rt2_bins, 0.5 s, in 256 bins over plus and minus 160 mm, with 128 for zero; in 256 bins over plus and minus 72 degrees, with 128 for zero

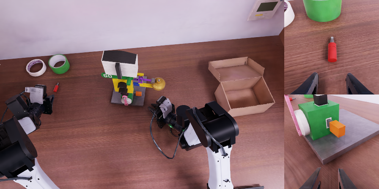R 397 -63 35, 69 67 -27, 69 -73 -4, 21. L 499 401 40, 84 -21 -50, -25 -97 0, 32. Camera -1 1 919, 47 -3 -88, -9 -100 -2

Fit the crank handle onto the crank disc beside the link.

0 128 128 128 128 128 127 199 128 128 128 128 128 128 169
